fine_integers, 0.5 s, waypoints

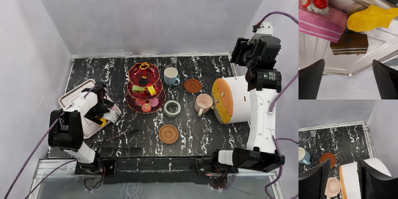R 379 -361 408, 94 -13 -32, -14 -99 0, 48. L 293 336 54, 7 16 -98, -92 40 0, 85. Camera -161 9 965, 50 2 -86, -1 -100 -3
37883,-36075,40806,24807,-1753,17836,4837,29341,33599,5382,-16349,24971,1462,8461

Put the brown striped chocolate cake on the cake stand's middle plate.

37887,-36060,40806,24837,-1738,17822,4820,29109,33674,850,-16656,25000,1541,8508
